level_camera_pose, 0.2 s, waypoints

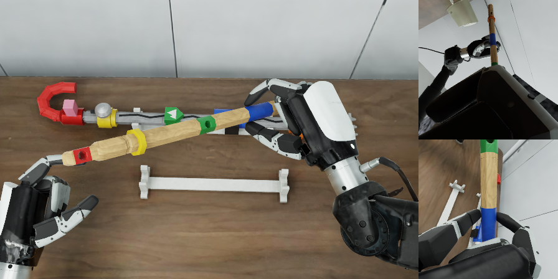R 62 636 370, -81 52 28, -11 -60 79, 21, tips -2 135 180, -6 174 176, -16 124 109, -30 128 112, -51 130 118. L -174 653 267, 94 -23 24, -32 -43 84, 43, tips 49 130 169, 46 191 164, 39 129 100, 54 130 101, 76 130 103. Camera 844, 0 89 46, 100 0 0
R516659342419552528489440579021t500500500i500500500m500500500r500500500l500500500 L456663317594477524468457584043t500500500i500500500m500500500r500500500l500500500

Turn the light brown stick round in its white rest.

R516659342419551528490440579000 L456663317594477524468458585050t500501500
